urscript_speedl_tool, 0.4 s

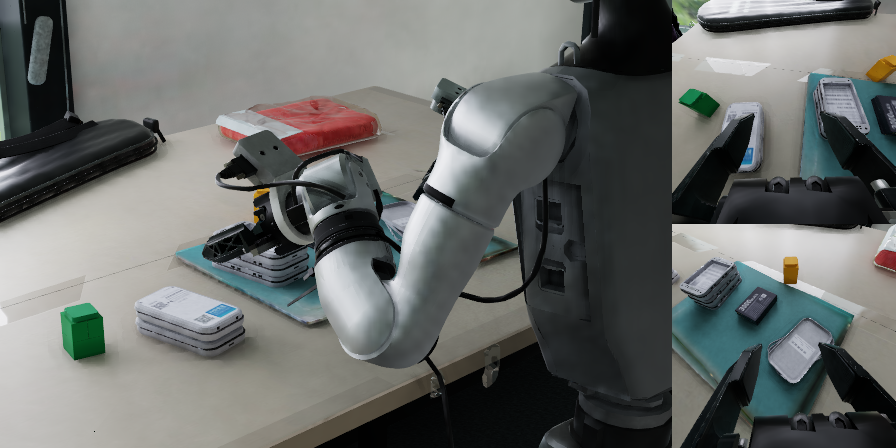R 108 481 1347, -77 61 18, 24 2 97, 63. L -100 470 1145, -69 51 52, 60 -1 80, 73. Camera 550, 0 37 93, 100 0 0

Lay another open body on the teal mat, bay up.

speedl(in_tool([0.000, 0.000, 0.000, 0.00, 0.00, 0.00]), a=5) # right
rq_move(58) # right
speedl(in_tool([0.031, 0.100, 0.032, -0.03, -0.07, 0.02]), a=5) # left
rq_move(28) # left
